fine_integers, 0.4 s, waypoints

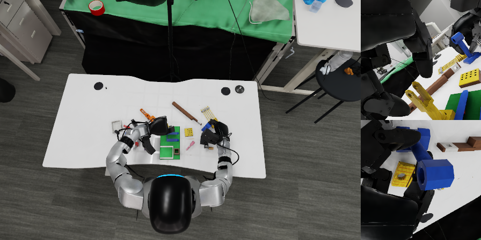R 343 -184 28, 22 58 -78, 97 -10 20, 16, tips 5 75 131, 3 99 127, -42 45 65. L 336 45 101, 55 -17 -82, 14 98 -12, 44, tips 12 -58 128, 11 -110 133, -36 -43 60. Camera -3 -33 1091, 36 0 -93, -2 -100 0
34322,-18350,2822,-19676,-18917,-8588,1588,483,7537,13118,311,9866,12703,-4240,4531,6455,33649,4462,10125,1263,25352,-2060,4363,1181,-5816,12790,1072,-11031,13337,-3630,-4272,6049

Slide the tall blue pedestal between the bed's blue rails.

34205,-18416,6038,-19685,-18865,-8491,0,482,7532,13117,308,9880,12708,-4240,4531,6455,33628,4448,10113,1270,25354,-2055,5022,1184,-5828,12789,1085,-10966,13327,-3630,-4272,6047
